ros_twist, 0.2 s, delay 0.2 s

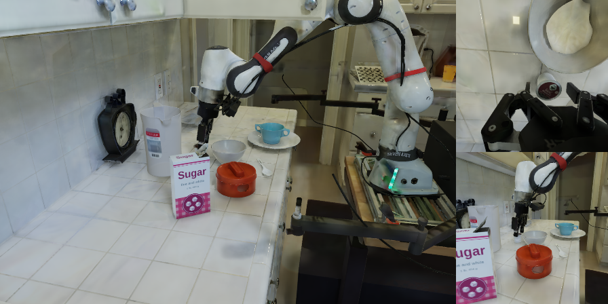R 671 70 49, 16 1 -99, 0 100 1, 72. Camera 393 1181 523, 15 -90 -40, -99 -17 1

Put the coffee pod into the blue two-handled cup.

twist: {linear: {x: 0.003, y: -0.001, z: 0.000}, angular: {x: -0.01, y: 0.01, z: 0.00}}
gripper: {position: 0.032}
